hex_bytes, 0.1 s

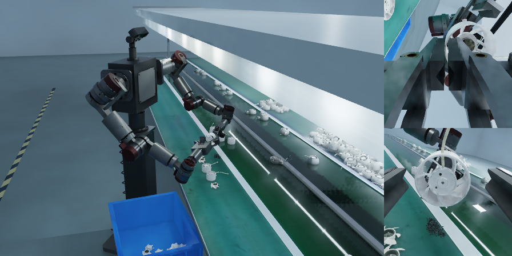R 104 704 1768, 34 0 94, 92 -22 -34, 73. L 106 730 1802, -34 1 -94, 29 -95 -12, 3. Camera 871, 0 34 94, 100 0 0

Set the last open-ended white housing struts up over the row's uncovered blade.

8038067FB8008008002F9800800800800800800FE9
